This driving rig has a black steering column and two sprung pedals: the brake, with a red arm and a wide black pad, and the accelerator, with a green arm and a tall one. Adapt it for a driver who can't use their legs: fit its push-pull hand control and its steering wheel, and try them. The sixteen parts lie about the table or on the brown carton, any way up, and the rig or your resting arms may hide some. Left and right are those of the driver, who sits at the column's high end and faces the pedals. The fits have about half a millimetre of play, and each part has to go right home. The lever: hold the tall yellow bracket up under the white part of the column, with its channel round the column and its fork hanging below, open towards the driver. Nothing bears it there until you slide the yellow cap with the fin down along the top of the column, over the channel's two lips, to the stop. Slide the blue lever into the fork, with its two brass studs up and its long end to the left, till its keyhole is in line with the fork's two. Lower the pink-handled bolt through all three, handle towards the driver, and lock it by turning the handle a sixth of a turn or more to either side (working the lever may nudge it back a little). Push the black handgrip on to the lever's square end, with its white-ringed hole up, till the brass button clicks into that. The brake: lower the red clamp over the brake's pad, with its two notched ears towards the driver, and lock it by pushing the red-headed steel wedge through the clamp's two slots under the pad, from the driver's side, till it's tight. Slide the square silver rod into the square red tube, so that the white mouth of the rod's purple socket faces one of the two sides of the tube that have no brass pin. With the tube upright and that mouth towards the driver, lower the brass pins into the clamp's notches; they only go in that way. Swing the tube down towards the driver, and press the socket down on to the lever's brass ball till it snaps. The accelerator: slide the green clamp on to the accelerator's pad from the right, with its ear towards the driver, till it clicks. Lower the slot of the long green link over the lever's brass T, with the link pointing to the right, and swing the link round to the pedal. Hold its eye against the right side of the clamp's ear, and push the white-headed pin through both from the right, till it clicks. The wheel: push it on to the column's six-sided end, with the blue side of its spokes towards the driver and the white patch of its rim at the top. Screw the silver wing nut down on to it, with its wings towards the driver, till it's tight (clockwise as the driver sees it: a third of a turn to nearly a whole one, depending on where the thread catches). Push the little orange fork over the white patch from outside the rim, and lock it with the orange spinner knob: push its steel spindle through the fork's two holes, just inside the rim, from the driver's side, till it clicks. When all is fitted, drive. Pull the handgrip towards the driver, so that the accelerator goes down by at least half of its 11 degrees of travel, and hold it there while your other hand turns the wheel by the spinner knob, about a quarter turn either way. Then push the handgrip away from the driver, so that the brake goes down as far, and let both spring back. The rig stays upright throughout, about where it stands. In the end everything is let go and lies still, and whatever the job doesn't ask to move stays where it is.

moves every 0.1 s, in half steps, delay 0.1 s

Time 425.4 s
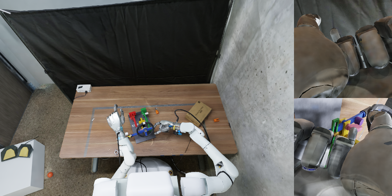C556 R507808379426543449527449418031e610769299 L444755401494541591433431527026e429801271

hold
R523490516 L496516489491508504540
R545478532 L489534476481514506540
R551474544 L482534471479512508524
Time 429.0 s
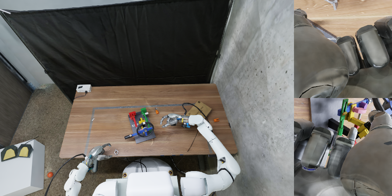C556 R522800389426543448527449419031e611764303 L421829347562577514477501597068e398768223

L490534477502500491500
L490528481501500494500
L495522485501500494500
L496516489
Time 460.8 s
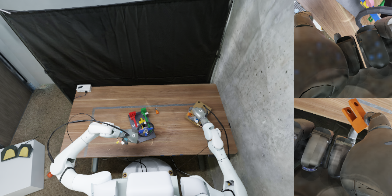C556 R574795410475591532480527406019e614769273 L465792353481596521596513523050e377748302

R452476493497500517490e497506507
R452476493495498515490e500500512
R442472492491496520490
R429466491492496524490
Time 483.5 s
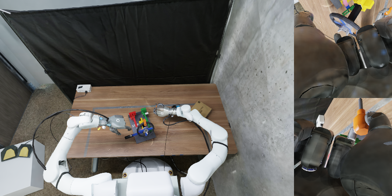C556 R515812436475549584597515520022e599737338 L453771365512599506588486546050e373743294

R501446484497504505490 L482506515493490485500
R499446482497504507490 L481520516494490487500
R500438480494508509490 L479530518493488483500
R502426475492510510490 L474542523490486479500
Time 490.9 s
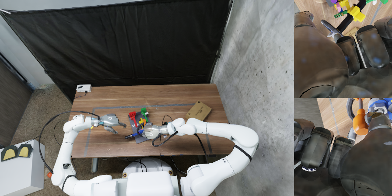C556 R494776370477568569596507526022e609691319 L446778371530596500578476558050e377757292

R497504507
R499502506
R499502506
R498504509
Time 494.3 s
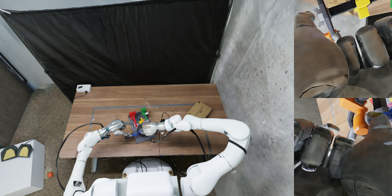C556 R491781377475568569596507527022e603691326 L463789374578562495530469590045e390780271

L493550507482470479500
L487556504482468481500
L482562503483468483500
L475566496481466487500
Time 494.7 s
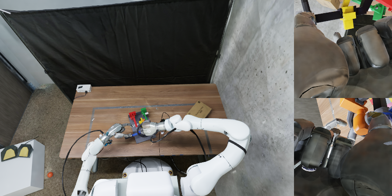C556 R491781377475568569596507527022e603691326 L461799377586551507506477597045e397786259

L471570495482466489500
L467568488484468491500
L468562483486470492500
L473550485489476496500
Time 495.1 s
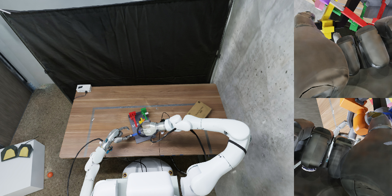C556 R491781377476568569596507527022e603691326 L455811376586546521482488598045e404788247

L479540486491482498500
L482530489494486499500
L484524491496488499500
L486520492496490499500
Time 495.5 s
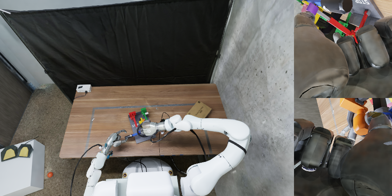C556 R491781377476568569596507527022e603691326 L451818374584546530470494595045e409788240

L489518494498492498500
L491514494498494500500
L491514496498494500500e498494490
L491516496496494501500
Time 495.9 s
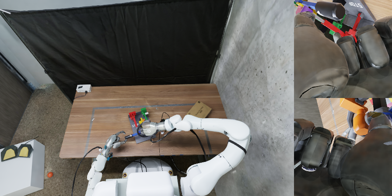C556 R491781377476568569596507527022e603691326 L449821373583546533465496593045e410787237

L495516493496496501500
L499510494
L502504498
hold
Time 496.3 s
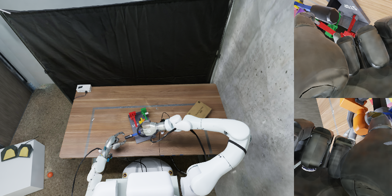C556 R491781377476568569596507527022e603691326 L447823373582546535462497593045e410787236

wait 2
L514508508
L521514512502504498500
L523514514502506498500
L517512513
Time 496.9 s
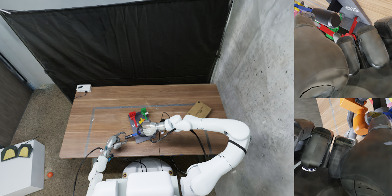C556 R491781377476568569596507527022e603691326 L450825374582546534463497593045e411788238

L512508510
L512508508
L512508508
L513508506
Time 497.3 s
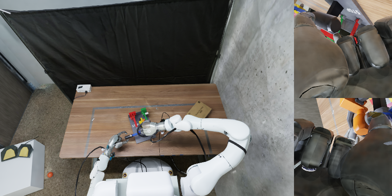C556 R491781377476568569596507527022e603691326 L452827375583546533464497593045e411789240

L513508506
L511508504
L505504503
hold
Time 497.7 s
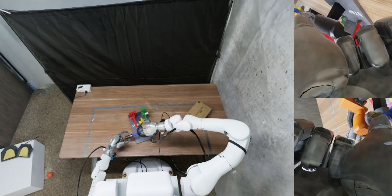C556 R491781377476568569596507527022e603691326 L455828376583546533464497593045e412790241

hold
hold
L500502500500502500460
L500502500500502500460
L500500500500500500482
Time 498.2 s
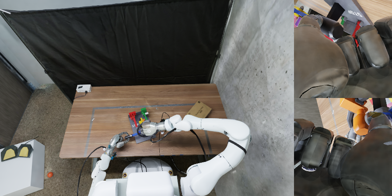C556 R491781377476568569596507527022e603691326 L454828377583546533465497593021e412790241

L502500500500500500482
L502500500500500500482
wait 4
L504500491500492500490
L509502480500482498490
L513502471497478496490
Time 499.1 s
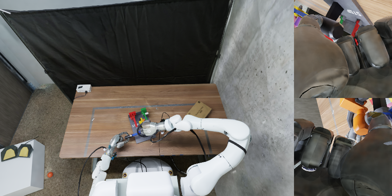C556 R491781377476568569596507527022e603691326 L455828376581546536461496592021e414790239

L515504471498480498490
L513504473498478498490
L515504473498478498490
L511504480498486498490
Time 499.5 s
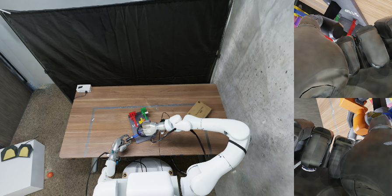C556 R491781377476568569596507527022e603691326 L457828371575545548448497585021e423789230

L509504484498490498490
L510502486500488498490
L511502484500486498490
L511502484498488498490
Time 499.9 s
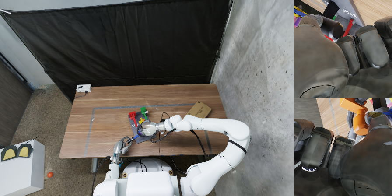C556 R491781377476568569596507527022e603691326 L459828369571545554440497580021e429787225

L510502486498488498490
L510502486500488498490
L510502488500490498490
L505504493
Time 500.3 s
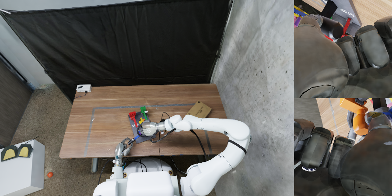C556 R491781377476568569596507527022e603691326 L461828366566545560434498575021e434785221

L501502496
hold
hold
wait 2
R487502494
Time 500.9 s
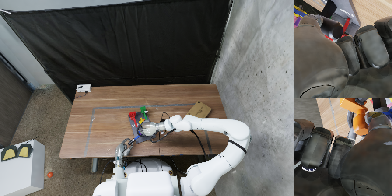C556 R491781377476568569596507527022e603691327 L461828366566545561433498574021e436785221

R474504489
R467508484
R468512481
R472516481
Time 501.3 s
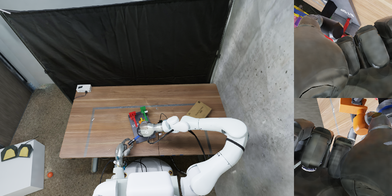C556 R486782375476568569596507527022e601691329 L461828366566545561433498574021e436785221

R476520480
R480524479
R484528479
R488528480
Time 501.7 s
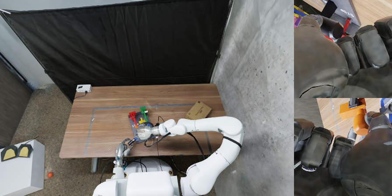C556 R482785371475568569596507527022e598692333 L461828366566545561433498574021e436785221

R495526483
R497522486
R499514492
R501514494
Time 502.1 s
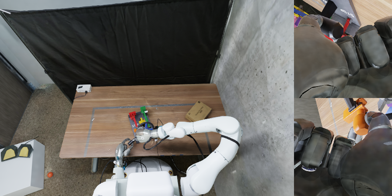C556 R480789368475568569596507527022e597695335 L461828366566545561433498574021e436785220

R503514493
R502516491
R502516491
R503516493
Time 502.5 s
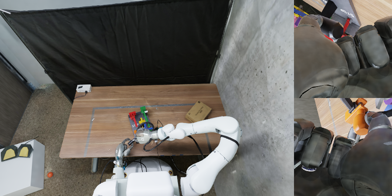C556 R480791367475568569596507527022e597696336 L461828366566545561433498574021e436785220

R503510495
R502506498
hold
hold
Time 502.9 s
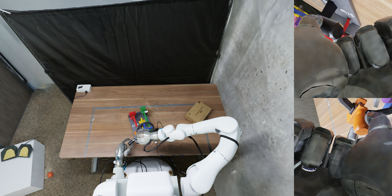C556 R481793366475568569596507527022e597696336 L461828366566545561433498574021e436785220

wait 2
R499488508
R499474514
R500466522
R506466523
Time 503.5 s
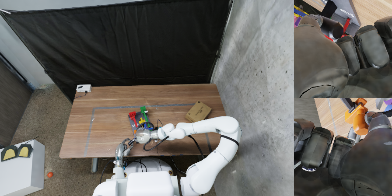C556 R480790368475569569596508527022e597695335 L461828366566545561433498574021e436785220

R513468524
R517472525
R523476524
R527478524
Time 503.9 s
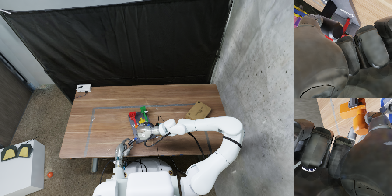C556 R483784372475568569596507527022e598692332 L461828366566545561433498574021e436785220

R532484521
R534488520
R538494517
R539498515
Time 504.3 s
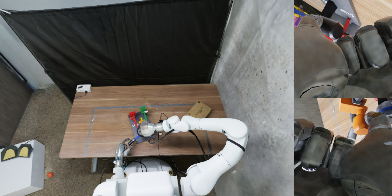C556 R488781376475568569596507527022e602691328 L461828366566545561433498574021e436785220

R541506511
R540510507
R537516503
R537518501
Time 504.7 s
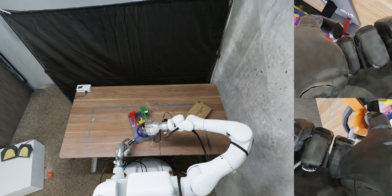C556 R496782378475568569596507527022e606693324 L461828366566545561433498574021e436785220

R534524496
R531528494
R519520494
R515520493
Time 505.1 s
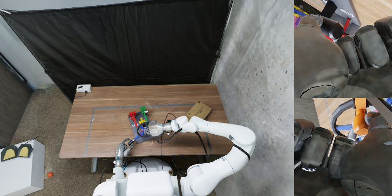C556 R501786378475568569596508527022e610696320 L461828366566545561433498574021e436785220

R515522491
R514522489
R507514493
R503512495e509520494
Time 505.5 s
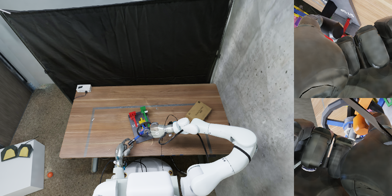C556 R504789377476568569596507527022e612698319 L461828366566545561433498574021e436785220

R503514493e509522494
R502514491
R502514491
R502514491
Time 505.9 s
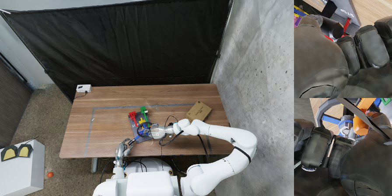C556 R505791376476568569596507527022e613701318 L461828366566545561433498574021e436785220

R501510494
R499506496
hold
hold
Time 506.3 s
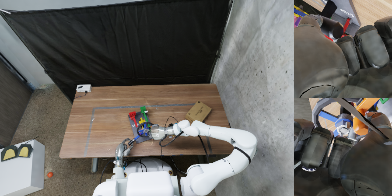C556 R505793375476568569596507527022e613702318 L461828366566545561433498574021e436785220

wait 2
R497488507
R492474512
R486466515
R482466515
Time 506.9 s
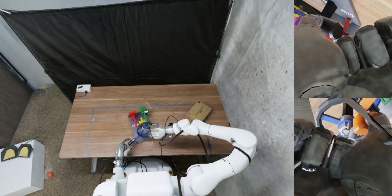C556 R505791376476569568596507526022e612700318 L461828366566545561433498574021e436785220

R477468510
R473468509
R470472505
R468476502
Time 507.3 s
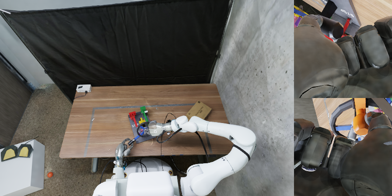C556 R501785378476569569596507526022e610697321 L461828366566545561433498574021e436785220

R469484498
R471488495
R477492496
R485496497
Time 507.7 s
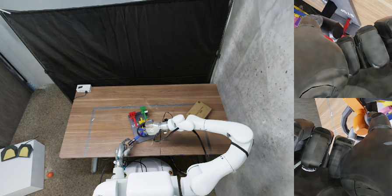C556 R495782378476568569596507527022e607694324 L461828366566545561433498574021e436785220

R487498496
R485498495
R484498493
R484498493
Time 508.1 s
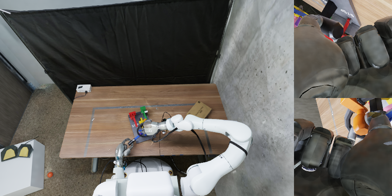C556 R493781378476568569596507527022e605693325 L461828366566545561433498574021e436785220

R485498495
R489500496
R495500497
hold
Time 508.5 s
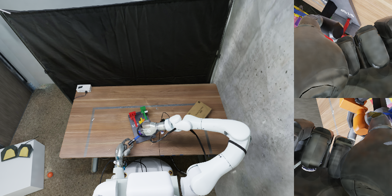C556 R491781377476568569596507527022e604692326 L461828366566545561433498574021e436785221

hold
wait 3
L494500509500510500490
L487502519500520500490
L481500528501524504490
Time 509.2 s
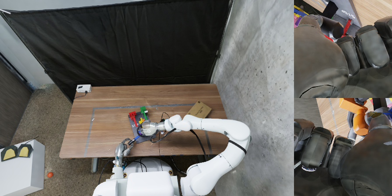C556 R491781377476568569596507527022e604692326 L461828366569544558436499577021e433785222

L481500528501524504490
L483500528503524504490
L481500530503524504490
L483500532503526504490
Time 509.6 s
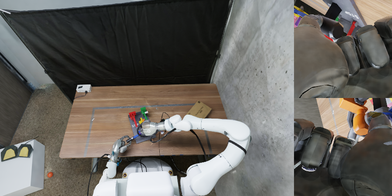C556 R491781377476568569596507527022e604692326 L458828371577544546449499586021e422788230

L485500531503526504490
L488500533503524504490
L488500533501524504490
L490498532501524504490
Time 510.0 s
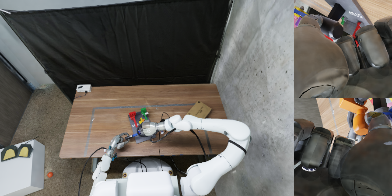C556 R491781377476568569596507527022e604692326 L455828376583544533464498593021e413790242

L490498534503524504490
L492500534503524504490
L494500536503526504490
L496500525502516502490
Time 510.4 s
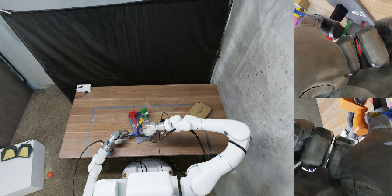C556 R491781377476568569596507527022e604692326 L453828381587545519480497598021e406791255

L498500523502512502490
L500500520500514502490
L500498524501516504490
L501498516500510502490
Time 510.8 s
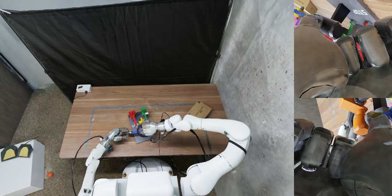C556 R491781377476568569596507527022e604692326 L453828385589545510491496599021e403791265

L501500514500508502490
L501500516502510502490
L500498520502512502490
L500498520500512502490
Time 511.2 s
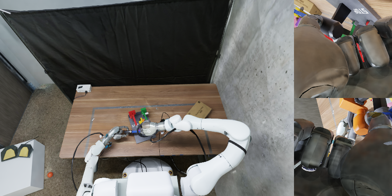C556 R491781377476568569596507527022e604692326 L453828387589545504497496600021e402791273

L501498514500508502490
L499500508
L501500504
hold
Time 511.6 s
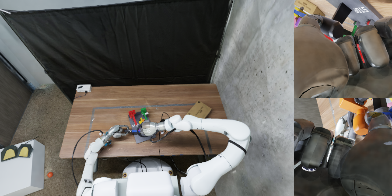C556 R491781377476568569596507527022e604692326 L453828389589546500502496600021e402790277

hold
L501500492500490500490
L501500482500482500490
L502502469500478498490
L502502469498478498490
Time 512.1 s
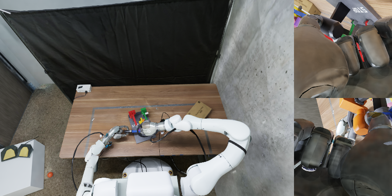C556 R491781377476568569596507527022e604692326 L453828387589546507494496600021e403791270

L504502469498478500490
L504500469498478500490
L504500479500488498490
L505500481500490498490
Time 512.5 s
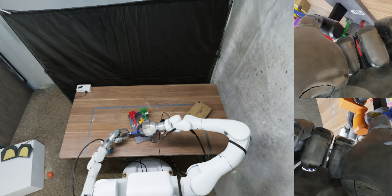C556 R491781377476568569596507527022e604692326 L453828382587545519480497598021e405791256

L505500483500488500490
L507500480500486500490
L507500480498486500490
L507500482498488500490
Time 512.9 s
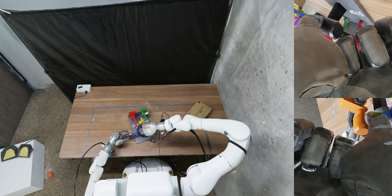C556 R491781377476568569596507527022e604692326 L454828379585545527471497596021e409791248

L507500482500488500490
L505500485500490500490
L504500491
L503500495
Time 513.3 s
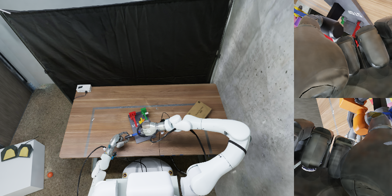C556 R491781377476568569596507527022e604692326 L455828377583545533464498593021e412790242

hold
hold
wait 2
R500500498500500500528 L502500502500500500528
R500500498498500500528 L502500502500500500528
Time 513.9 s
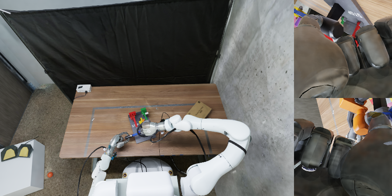C556 R491781377476568569596507527023e604692326 L455828376583545533464498593022e412790241

R500500500498500500521 L500500500500500500520
L502494502
R502490491 L491488498
R505484483 L480482493
